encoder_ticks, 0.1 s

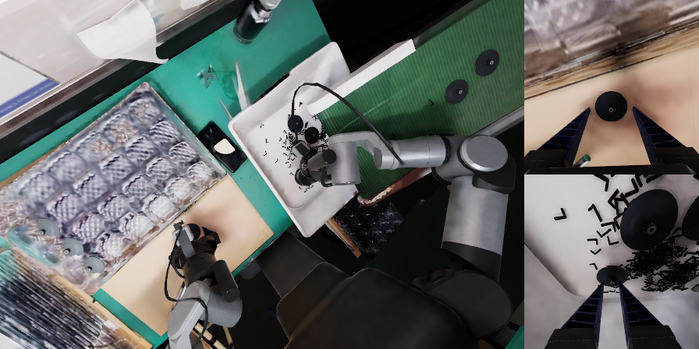R joints -54 -70 78 -111 -82 70 -33, 185 -261 32, -27 2 -96, -6 -100 -1, 29. L joints -37 55 -63 -122 36 76 28, 280 165 21, 24 -6 -97, -23 -97 0, 82. Camera 540 26 753, -32 -21 -93, -54 -76 36
1430,1255,2938,788,1115,2845,1670,29,1625,2678,1335,655,2461,2918,2365,82

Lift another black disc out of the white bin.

1436,1259,2943,792,1122,2838,1668,28,1625,2678,1335,655,2461,2918,2365,82
